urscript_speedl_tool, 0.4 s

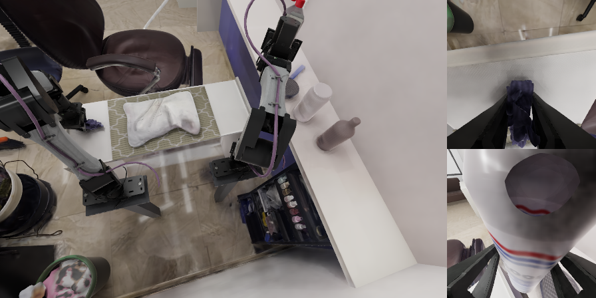R 270 451 627, 38 29 88, 92 0 -39, 67. L -484 765 402, 1 100 0, -20 0 98, 31. Camera 780, 12 91 39, 99 -13 0

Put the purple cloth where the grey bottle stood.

speedl(in_tool([0.000, 0.000, 0.000, 0.00, 0.00, 0.00]), a=5) # right
rq_move(180) # right
speedl(in_tool([-0.008, -0.003, -0.060, 0.01, -0.01, 0.00]), a=5) # left
rq_move(255) # left
